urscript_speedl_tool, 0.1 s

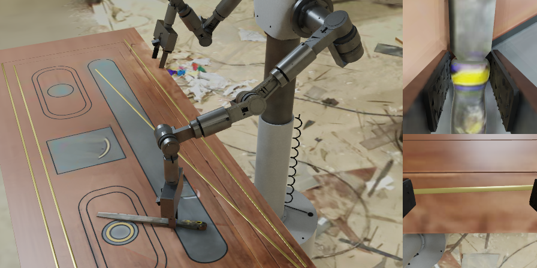R -203 1249 2381, -28 95 -10, -38 -1 92, 94. L -96 1354 1409, 0 100 -1, 15 1 99, 29. Base. Camera 1370, 0 57 82, 100 0 0

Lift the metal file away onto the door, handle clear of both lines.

speedl(in_tool([0.000, 0.000, 0.000, 0.00, 0.00, 0.00]), a=5) # right
rq_move(113) # right
speedl(in_tool([0.003, -0.003, -0.006, 0.00, 0.00, 0.00]), a=5) # left
rq_move(135) # left
set_base([0.000, 0.000, 0.00])
